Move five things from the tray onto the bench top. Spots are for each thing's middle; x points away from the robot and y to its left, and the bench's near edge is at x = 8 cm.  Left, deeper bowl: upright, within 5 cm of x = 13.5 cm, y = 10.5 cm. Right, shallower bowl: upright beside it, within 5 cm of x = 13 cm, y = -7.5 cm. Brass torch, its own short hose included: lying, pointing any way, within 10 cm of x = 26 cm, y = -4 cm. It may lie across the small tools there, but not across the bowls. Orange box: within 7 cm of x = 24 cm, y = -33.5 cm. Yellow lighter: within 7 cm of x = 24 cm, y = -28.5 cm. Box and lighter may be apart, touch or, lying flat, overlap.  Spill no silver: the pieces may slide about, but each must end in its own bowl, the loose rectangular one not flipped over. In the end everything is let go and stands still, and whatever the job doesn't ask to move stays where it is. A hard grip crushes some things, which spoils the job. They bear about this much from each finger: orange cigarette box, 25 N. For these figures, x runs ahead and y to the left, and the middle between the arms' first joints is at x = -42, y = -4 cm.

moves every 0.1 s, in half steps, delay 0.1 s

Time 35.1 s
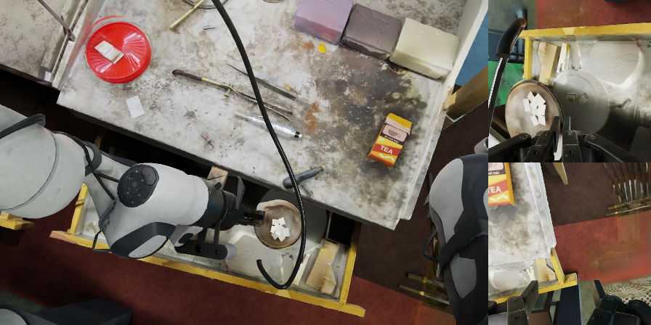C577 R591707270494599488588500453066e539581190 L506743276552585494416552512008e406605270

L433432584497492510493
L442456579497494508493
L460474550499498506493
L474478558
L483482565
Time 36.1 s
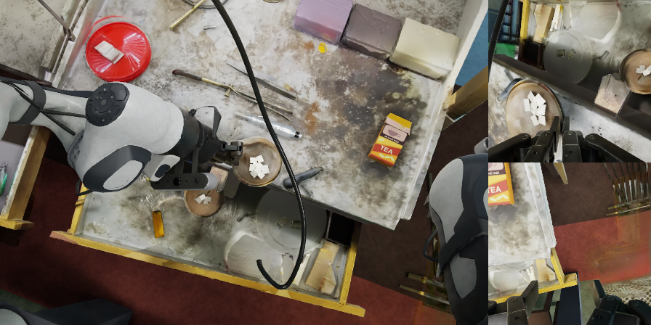C577 R591707270494599488588500453066e539581190 L494731305548588498412548505008e385600271

L501520524498508498493
L500524514500506500493
L495526509500506500493
L495524509500506502493
L499520508502506502493
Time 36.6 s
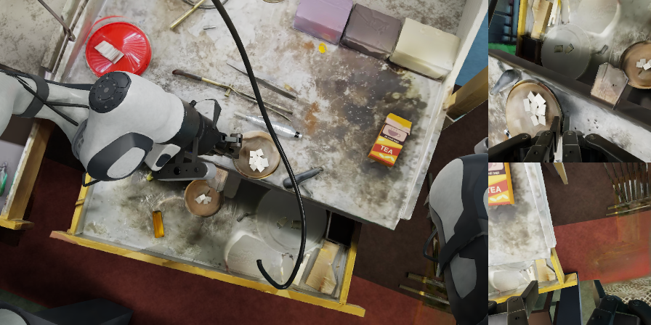C577 R591707270494599488588500453066e539581190 L494735309549587496413549505007e383605276

L501518508502506500493
L501518508502506500493
L501516506502506500493
L501510508
L501506506
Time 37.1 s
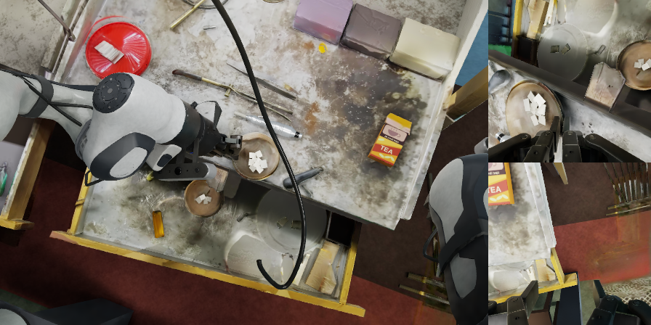C577 R591707270494599488588500453066e539581190 L494738309548587495413548505007e384607277

L499506504
L499506504
L497506505
L497506505
L497506505
L497506505
L497506505
L496506503
L496506503
